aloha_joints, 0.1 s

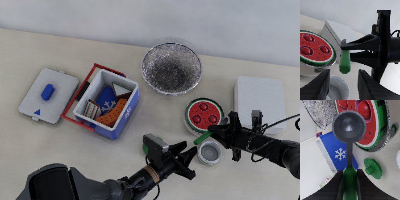R joints 5 106 -49 88 57 -28, 366 -137 123, 35 81 -48, -50 -27 -82, 16. L joints -56 110 -40 -20 -57 -22, 293 -67 146, 73 -66 -20, -50 -71 50, 34. Camera 8 -3 963, 45 7 -89, 16 -99 0
[-0.983, 1.918, -0.691, -0.343, -0.991, -0.381, 0.34, 0.094, 1.856, -0.853, 1.544, 0.994, -0.496, 0.16]

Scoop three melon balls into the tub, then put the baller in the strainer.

[-0.983, 1.918, -0.691, -0.343, -0.991, -0.381, 0.34, 0.092, 1.853, -0.860, 1.538, 1.000, -0.494, 0.00]
